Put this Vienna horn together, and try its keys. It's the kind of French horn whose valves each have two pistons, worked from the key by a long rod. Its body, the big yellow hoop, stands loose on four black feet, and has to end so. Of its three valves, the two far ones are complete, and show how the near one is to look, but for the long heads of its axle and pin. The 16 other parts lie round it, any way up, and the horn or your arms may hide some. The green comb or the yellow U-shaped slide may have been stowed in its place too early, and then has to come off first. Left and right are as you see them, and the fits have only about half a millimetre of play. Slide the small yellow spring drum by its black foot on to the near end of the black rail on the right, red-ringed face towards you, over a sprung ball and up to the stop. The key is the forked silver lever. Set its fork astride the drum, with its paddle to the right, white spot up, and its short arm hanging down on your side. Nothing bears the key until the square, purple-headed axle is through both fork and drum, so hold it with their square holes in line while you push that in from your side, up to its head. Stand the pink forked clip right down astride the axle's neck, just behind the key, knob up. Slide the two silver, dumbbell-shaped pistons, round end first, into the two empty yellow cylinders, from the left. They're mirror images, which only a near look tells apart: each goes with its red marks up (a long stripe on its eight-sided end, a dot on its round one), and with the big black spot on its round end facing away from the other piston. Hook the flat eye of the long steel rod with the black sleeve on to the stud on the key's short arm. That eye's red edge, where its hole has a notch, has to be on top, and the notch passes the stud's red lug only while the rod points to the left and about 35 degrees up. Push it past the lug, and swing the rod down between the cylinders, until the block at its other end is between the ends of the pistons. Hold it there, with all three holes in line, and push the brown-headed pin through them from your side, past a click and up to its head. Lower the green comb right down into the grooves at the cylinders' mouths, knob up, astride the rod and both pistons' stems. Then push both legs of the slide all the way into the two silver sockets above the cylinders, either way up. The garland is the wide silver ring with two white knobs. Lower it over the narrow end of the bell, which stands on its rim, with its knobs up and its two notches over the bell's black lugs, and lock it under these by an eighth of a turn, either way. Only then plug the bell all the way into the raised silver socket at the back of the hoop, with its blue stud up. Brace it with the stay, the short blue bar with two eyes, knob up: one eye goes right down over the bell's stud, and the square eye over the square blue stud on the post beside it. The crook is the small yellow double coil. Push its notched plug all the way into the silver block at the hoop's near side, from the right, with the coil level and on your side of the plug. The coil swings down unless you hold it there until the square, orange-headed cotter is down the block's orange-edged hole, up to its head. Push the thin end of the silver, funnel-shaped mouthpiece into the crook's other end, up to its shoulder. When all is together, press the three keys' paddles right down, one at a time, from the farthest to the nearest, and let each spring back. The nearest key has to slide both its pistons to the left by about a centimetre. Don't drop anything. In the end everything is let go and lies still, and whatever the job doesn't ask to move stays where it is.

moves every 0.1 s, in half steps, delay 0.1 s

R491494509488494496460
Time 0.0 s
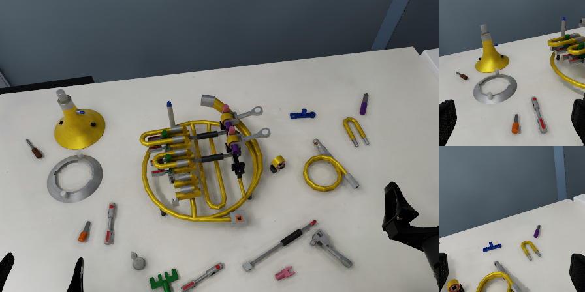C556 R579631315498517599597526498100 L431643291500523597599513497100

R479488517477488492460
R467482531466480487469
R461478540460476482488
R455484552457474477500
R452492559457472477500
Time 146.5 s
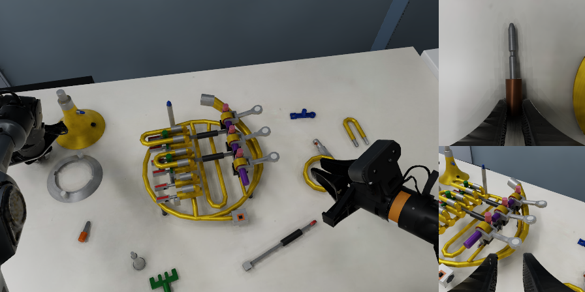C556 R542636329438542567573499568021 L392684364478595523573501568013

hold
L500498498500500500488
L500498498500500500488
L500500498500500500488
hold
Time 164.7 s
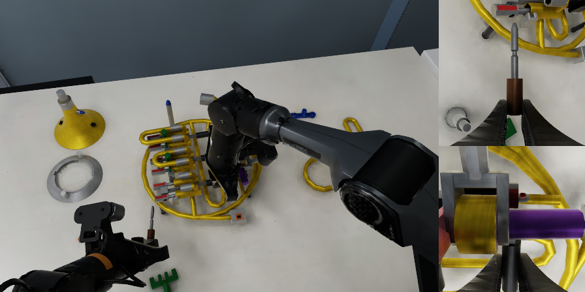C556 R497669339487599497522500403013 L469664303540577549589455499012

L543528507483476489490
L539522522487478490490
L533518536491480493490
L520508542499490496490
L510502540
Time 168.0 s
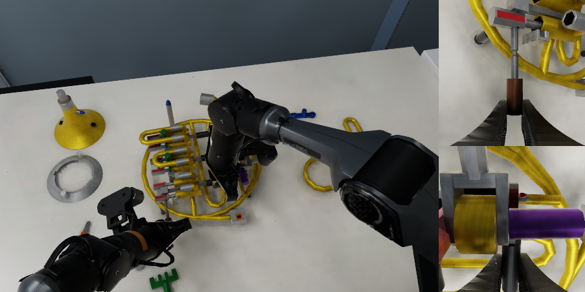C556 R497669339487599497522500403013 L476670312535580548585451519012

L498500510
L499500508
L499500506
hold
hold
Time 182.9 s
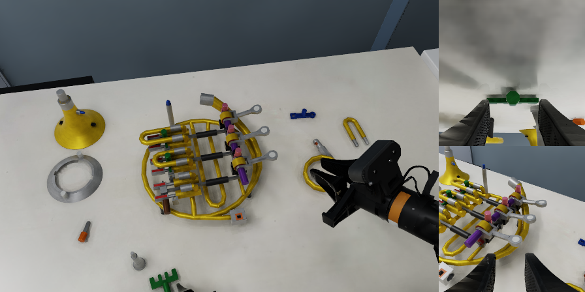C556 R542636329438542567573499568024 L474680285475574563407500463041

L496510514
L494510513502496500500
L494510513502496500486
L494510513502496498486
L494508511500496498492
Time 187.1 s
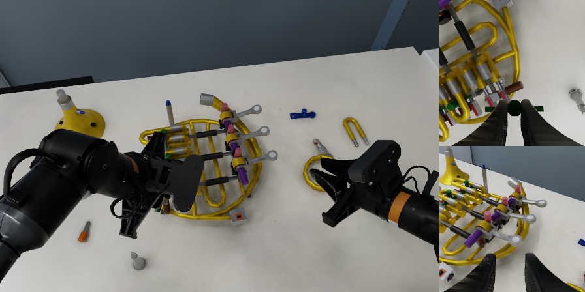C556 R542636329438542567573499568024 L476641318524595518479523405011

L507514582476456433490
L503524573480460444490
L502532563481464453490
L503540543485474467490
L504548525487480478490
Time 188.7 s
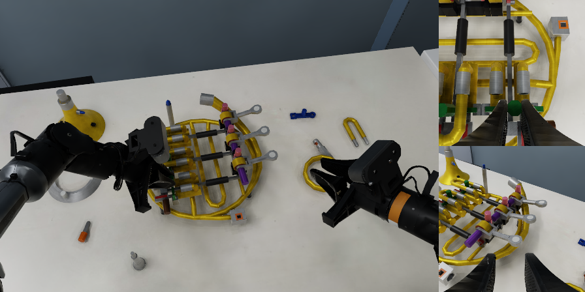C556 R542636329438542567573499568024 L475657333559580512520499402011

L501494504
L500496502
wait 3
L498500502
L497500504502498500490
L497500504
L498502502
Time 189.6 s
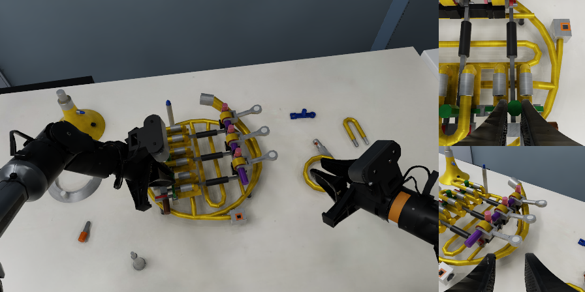C556 R542636329438542567573499568024 L475656334559580513521501402011

hold
hold
L498502498
L499502496
L499502496
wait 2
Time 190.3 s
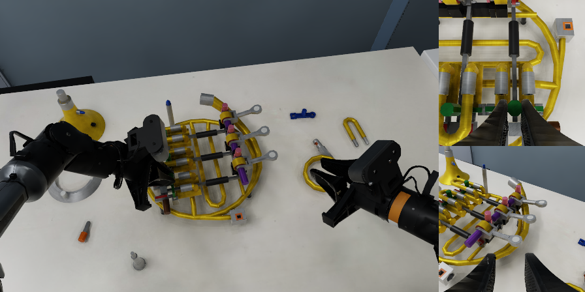C556 R542636329438542567573499568024 L475657334559580513521501402011

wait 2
L502500500
hold
L502504500
L502506500
L502508498
L502510498
L502508498
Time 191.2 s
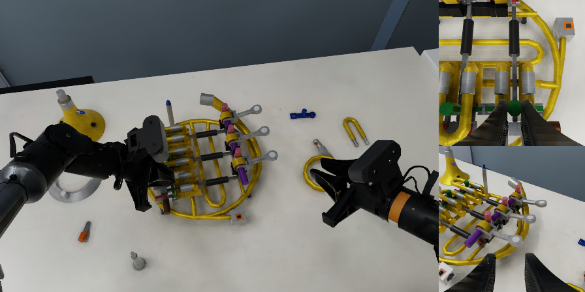C556 R542636329438542567573499568024 L475657334559580514522501402011

L500506500
L500504500
L502504500
L502504500
L502504498
L502504500
L500504500
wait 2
L502502500
L502502498
L502504498
L500506500
L500510500
L500512500
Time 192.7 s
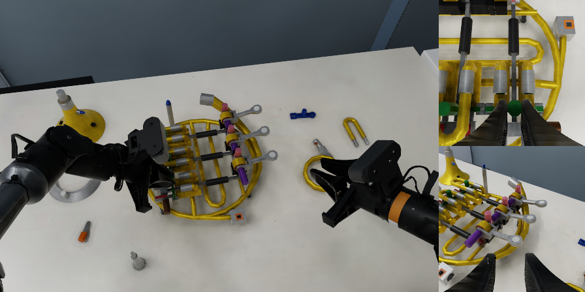C556 R542636329438542567573499568024 L475658334559580514522501402011

L500514500
L500514500500502500490
L500514500
L500514498
L500512498
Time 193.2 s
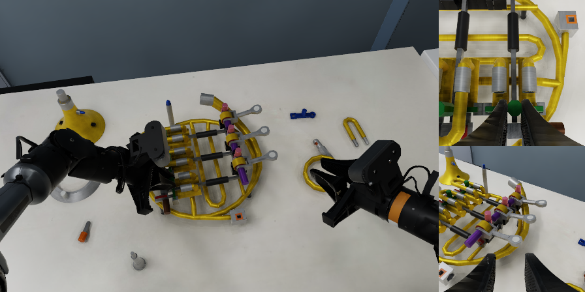C556 R542636329438542567573499568024 L475661334559580513521501402011

L500510498
L500506500
L500506498
L500506498
L500506498
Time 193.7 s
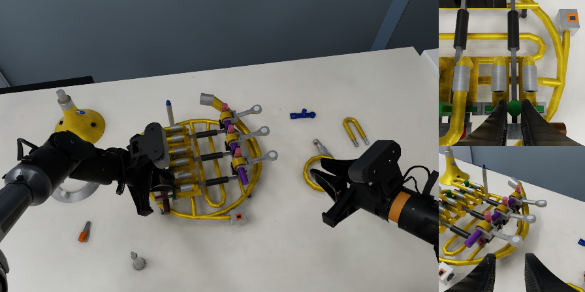C556 R542636329438542567573499568024 L475662334559579514521501402011

L500506498
L500506498
L500500500
hold
hold
hold
L500500498
L500500498500500502490
hold
L500502498
L500504498
L500506498
L500504498
L500504498
L500504498
L500504498
L500504498
L500504498
L500504498
L500504498
L500502498
L498498500500500500490
L498498500500500500514
L498498500500500500512
L498498500500500500509
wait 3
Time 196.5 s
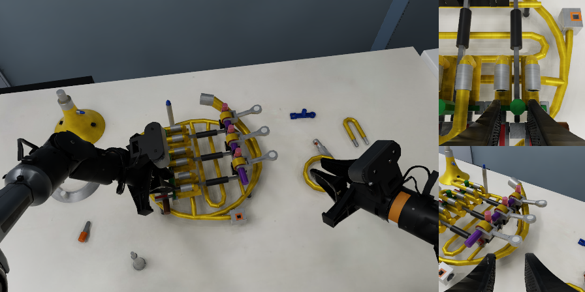C556 R542636329438542567573499568024 L475662334559580514522502402022

L494490497
L488484496
L481472493
L473458494
L478460499
L488470502
L496480501
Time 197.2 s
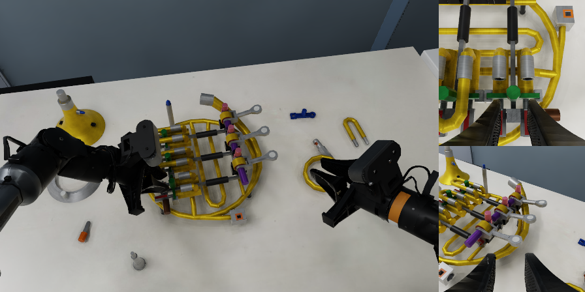C556 R542636329438542567573499568024 L472659333559580513521500402022

L498484502
L498484502
L498488502
L498492502
hold
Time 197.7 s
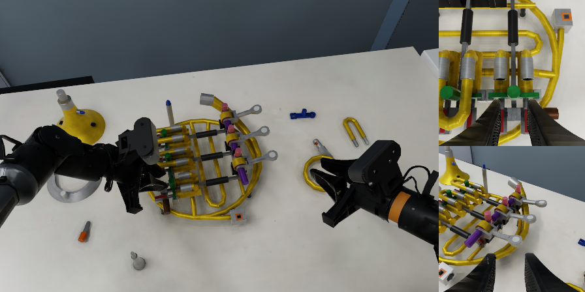C556 R542636329438542567573499568024 L471657333559580513521501402022

hold
hold
hold
R520506540496510497540 L501480496505488495500
R538512579491520494540 L501460492512478490500
R564524611487530492530 L497442483517462482500
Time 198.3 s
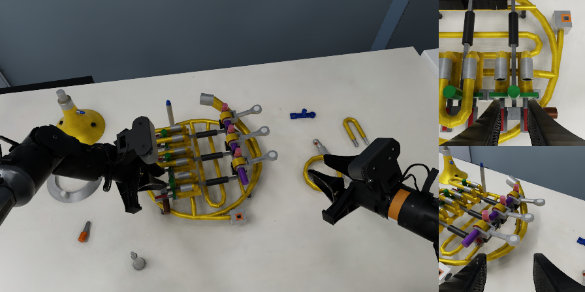C556 R543637332440543567574500567048 L471655332560579516523502403022

R579532626485536490511 L493432479520452477500
R592548626483536489500 L479428468523438471500
R597552620484536487500 L468428461525430468500
R602562609482534487500 L451444452524426465500
R606570602481534489500 L440458446522426465500
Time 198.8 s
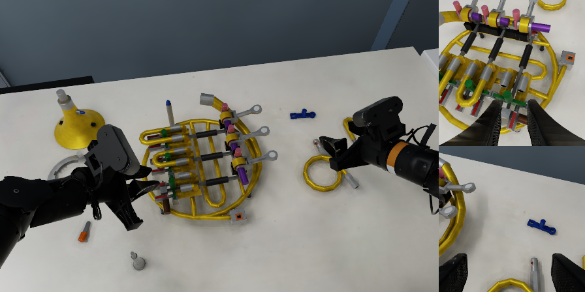C556 R558647356459556572587502549068 L469640325560563549556511418022

R607580592481532489500 L435480447515432466500
R608586584481532489500 L433496449511440469500
R600594574483528491500 L438510456508448475500
R590600569483524491500 L443518461505456479500
R554592557491516494500 L461516478502470486500
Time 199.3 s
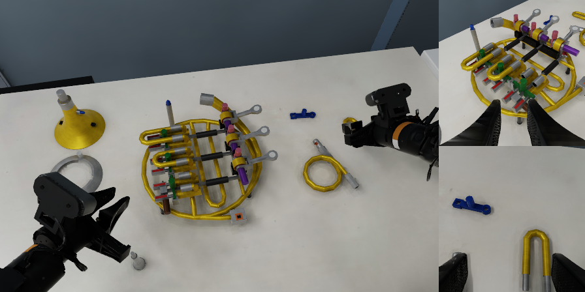C556 R579665374477568570595502530068 L457635313544545578586505449022

R525580546495508495500 L479512491499484492500
R508546528 L490508498499492496500
R498518516 L494508499
R495500507 L494508499
R493494505 L494510499
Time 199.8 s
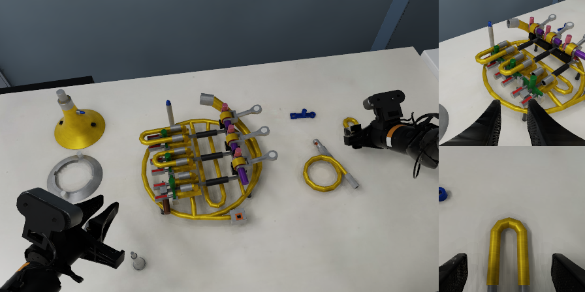C556 R584678381483572568597501524068 L454636311539542582590501457022

R495496503 L496508499
R495496503 L498506500
R496496501
hold
hold
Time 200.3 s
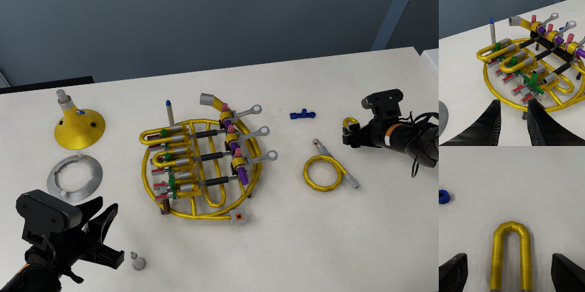C556 R583677381482571568597500525068 L454637311538542582591500459022

hold
hold
R501508508
R500516514502502500500
R498516514
R498520514
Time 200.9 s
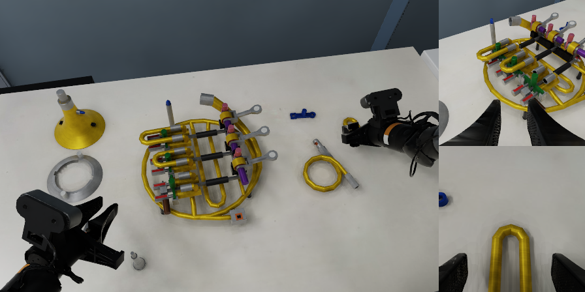C556 R583678382483571568597500524068 L454637311538542582591500458022

R496516514
R496516515
R496514514
R494514513502498502485
R494514513502498502485
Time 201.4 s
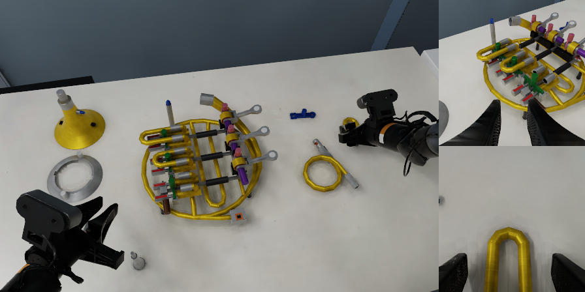C556 R583681385484571568597500524065 L454637311538542582591500458022

R494510511502498502492
R495506507
R495502505
R495502503
R493502503
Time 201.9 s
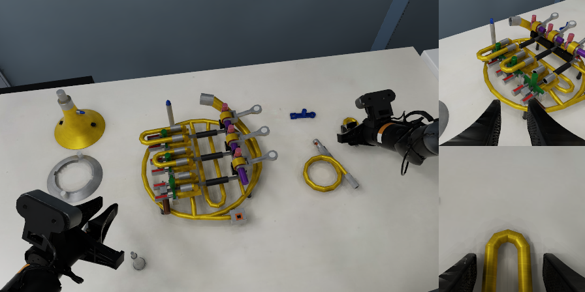C556 R583683386483571568597500524054 L454637311538542582591500458022

R493502503
R496502501
hold
hold
R500500500500502500482
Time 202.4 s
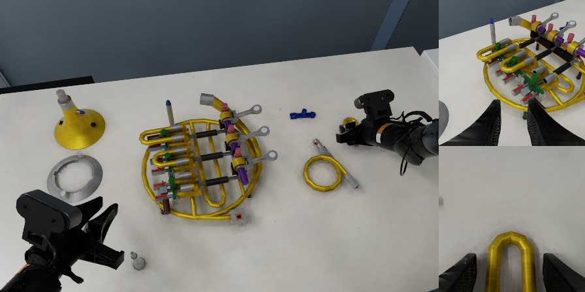C556 R582683386482570569597500525054 L454637311538542582591500458022

R502500500500502500482
R500500500500500500492
hold
hold
hold
R500500498500500500462
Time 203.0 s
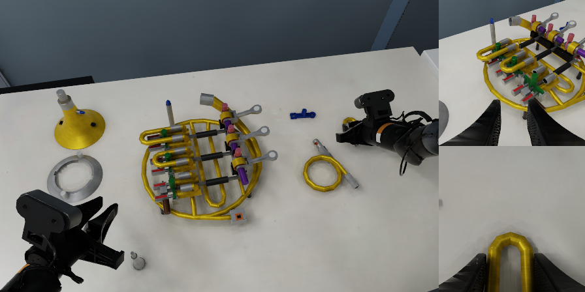C556 R582683387483570569597501524038 L454637311538542582591500458022

R500500498500500500462
R500500498500500500463
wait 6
R502480498 L479500505500492500500
R502458498 L458500510500484500500
R508420515507506491490 L427500513500472500500
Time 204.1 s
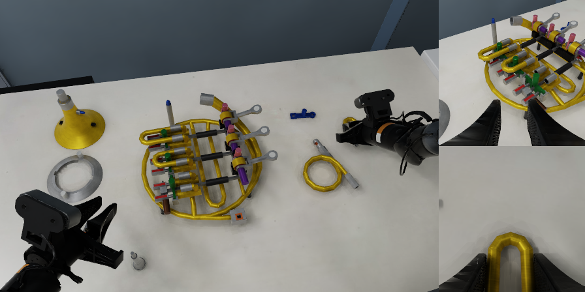C556 R582682387482570569597501524038 L452637312536542583592500460022

R513394532513510480490 L407498512500464500500
R493374545517508468490 L404498507500462500500
R468360550516506464490 L409498502500464500500
R433362540512502463490 L441500501500478500500
R414370529508498465490 L470500499500490502500
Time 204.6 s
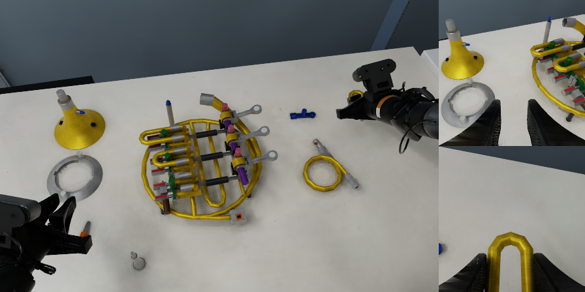C556 R580661393495566575596483522038 L434637313514542590599500484022

R396396508499492469490 L492500501
R382416490492484472490
R367448469483474479490
R361470456478466486490
R359486445475460492490
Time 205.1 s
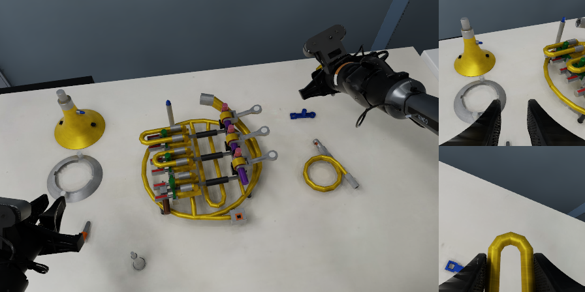C556 R555644393498569573587465535038 L431637313511542590599501488022

R355492441474454498490
R354494435476450500490
R355498433477448504490
R356502427479446507490
R356506423481446507490
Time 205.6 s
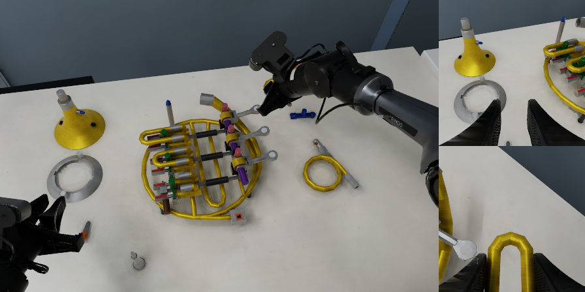C556 R525643381477579556569472567038 L431637313510542590599501488022

R357504419482444509490
R357502415484442512490
R360500411486442514490
R361498407487442516490
R364498402489442519490
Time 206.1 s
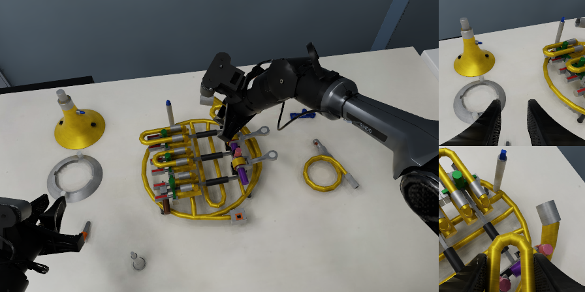C556 R497645365453582534539485591038 L431637313511542590599501488022

R366498398489442520490
R369502394488444522490
R371506391488444522490
R378520390490446523490
R382534388490446523490
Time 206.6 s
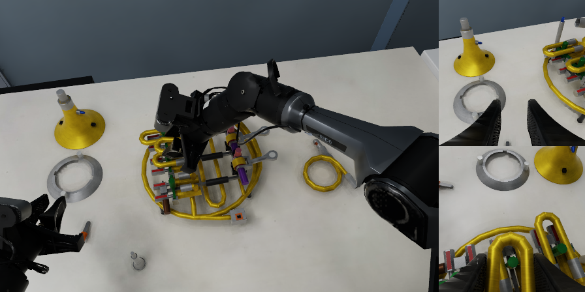C556 R471647345434575507503494600038 L431637313511542590599501488022

R411560409490458515490
R437578427489468506490
R484560461492480501490
R518536487494490499490
R533510499496496501490
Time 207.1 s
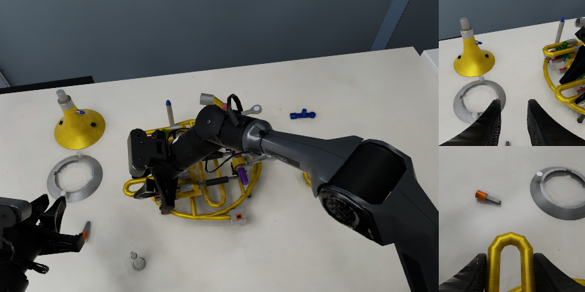C556 R458661332431571488481498598038 L431637313511542590599501488022

R538498504
R522486499
R513488496
R505488493
R503488492
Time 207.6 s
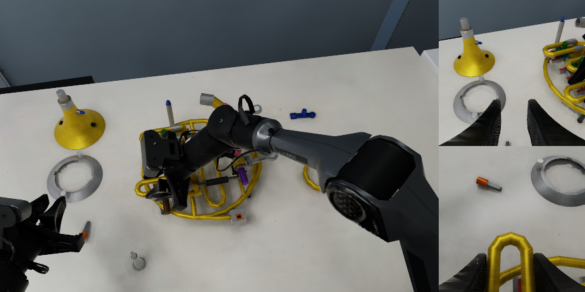C556 R463663333431571487480498598038 L431637313511542590599501488022

R503488492
R501488492
R501490494
R499492496
R498494498
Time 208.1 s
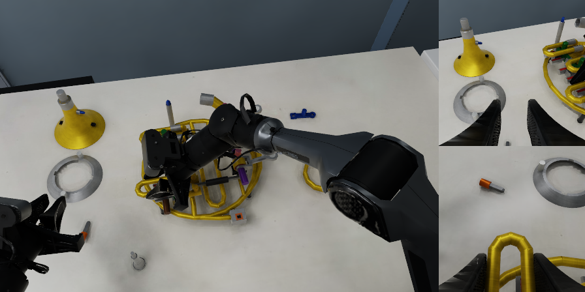C556 R463662332431571486480499598038 L431637313511542590599501488022

hold
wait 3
R500498500
R502498500498498500490
R504498501
R506498501
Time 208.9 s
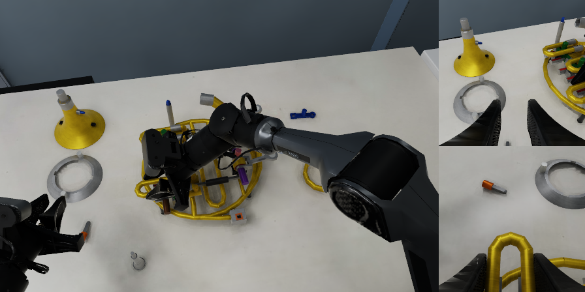C556 R463662332430570485479500598038 L431637313511542590599501488022

R508502501
R510502504
R508502501
R506504499
R506506499
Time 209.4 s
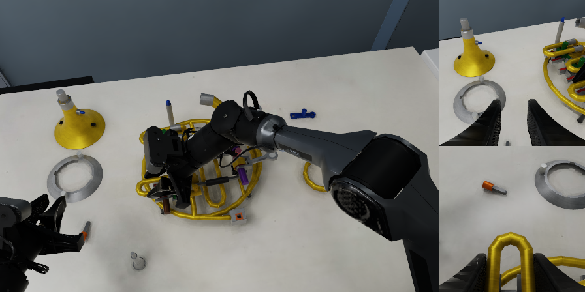C556 R464661332430570484479501598038 L431637313511542590599501488022

R506506499
R506506501
R506506501
R506506501
R506506501
R504506501
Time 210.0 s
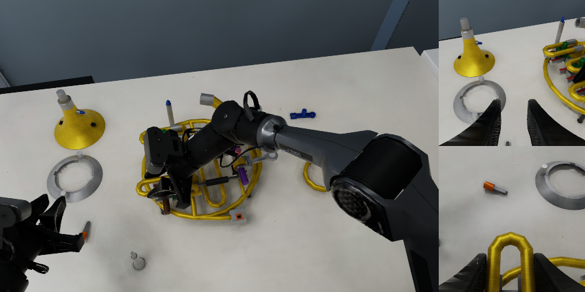C556 R464661332430570484478501598038 L431637313511542590599501488022

R504506503
R504504503
R504504503
R504504503
R502504502
R502504502
R502504502
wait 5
R496500497
R493498495
R493498495
R491498494
R491498494
R491498494
R491498494
R491498494
R491498494
R492498497
R492496497
R492494499
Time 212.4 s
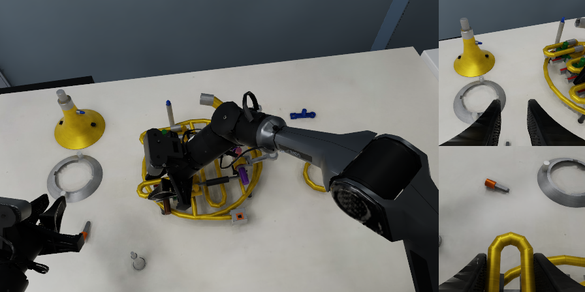C556 R464661331431571484478501598038 L431637313511542590599501488022

R492494499
R492494497
R494492497
R496494497
R496494499
R498494500
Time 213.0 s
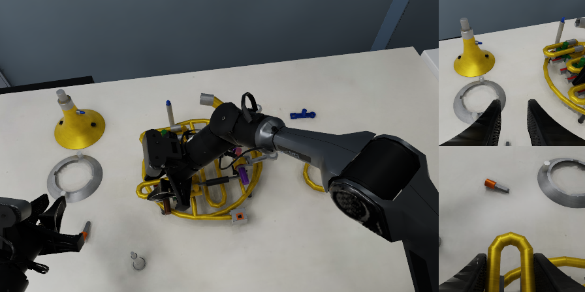C556 R464661331431571484478501598038 L431637313511542590599501488022

R498494500
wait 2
R500500502
R501502504
R501502504
R504504503
R504504503
R504504503
R504504503
R504504503
R504504503
R504504503
R504504503
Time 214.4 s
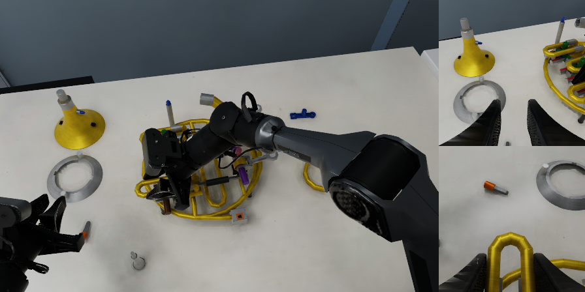C556 R464661332430570484478500598038 L431637313511542590599501488022

R502504500
R502504500
hold
hold
hold
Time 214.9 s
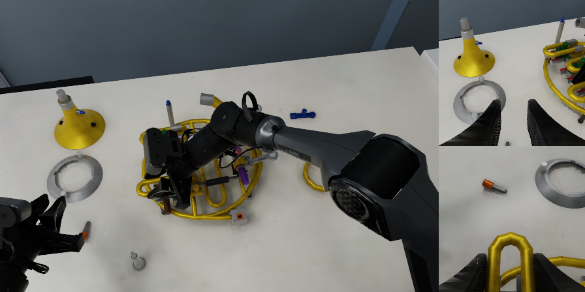C556 R464662332431570484479501598038 L431637313511542590599501488022

hold
R500500498
R500502498
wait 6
R502502498
R503502496
R502500498
R504498501
R506496503
R508496503
R508496503
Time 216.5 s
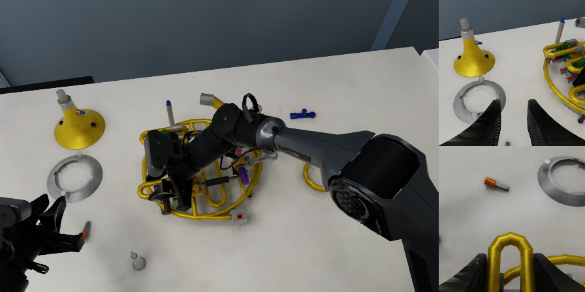C556 R464663331431570484478501598038 L431637313511542590599501488022

R507496505
R505494505
R505494505
R505494505
R505494507
R505494505
R505496505
R505498505
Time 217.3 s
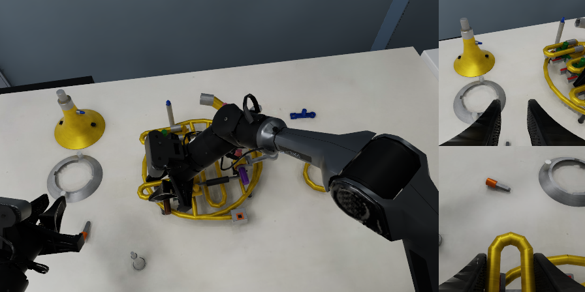C556 R465662331430570483478502598038 L431637313511542590599501488022

R503498507
R503500507
R501500506
R501500506
R501500506
R501500504
R501500504
R501500504
hold
R499500504
hold
R496498497502498502490
R493498493
R493498493
R493500493
R493498493
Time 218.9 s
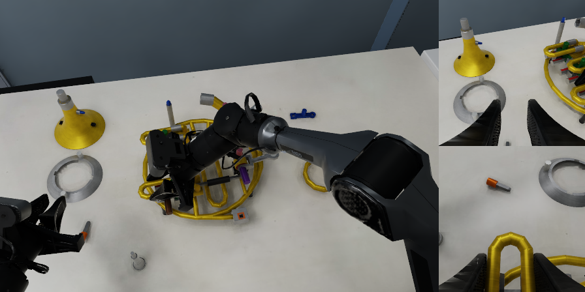C556 R465662331430570483477501597038 L431637313511542590599501488022

R493498493
R491498491
R493498493
R493498493
R493500491
R493500493
R493500493
R493498491
R496500489
R496500489
R495500491
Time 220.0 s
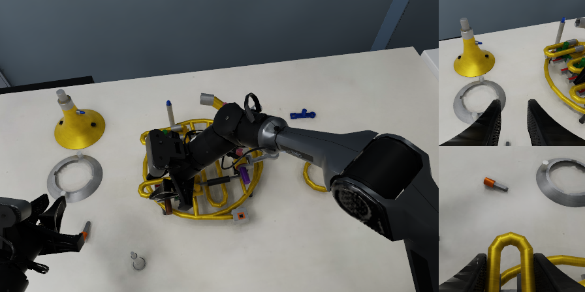C556 R465662332430570485478500598038 L431637313511542590599501488022

R497500493
R501500496
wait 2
R502500502
R501500504
R503500505
R505500507
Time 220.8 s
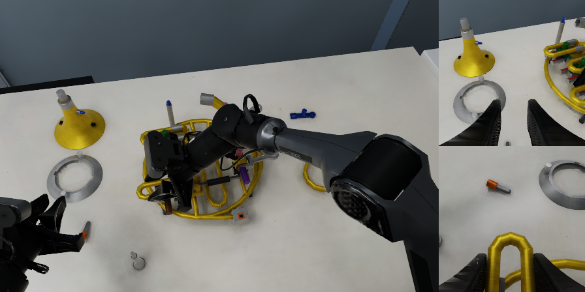C556 R464662331430570484477500597038 L431637313511542590599501488022

R503500507
R503500507
R503500507
R503500507
R503500507
R503500507
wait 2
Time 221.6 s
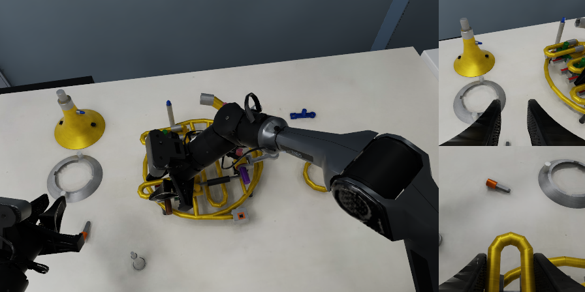C556 R465662331430570483477500597038 L431637313511542590599501488022

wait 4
R500504500
R502504500
R504504501
R506504503
R506504501
R506504501
R506504499
R506504499
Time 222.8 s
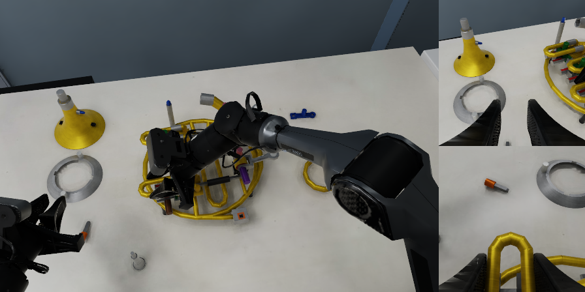C556 R465662332430569484477500597038 L431637313511542590599501488022

R506504499
R506504499
R506504501
R504502501
hold
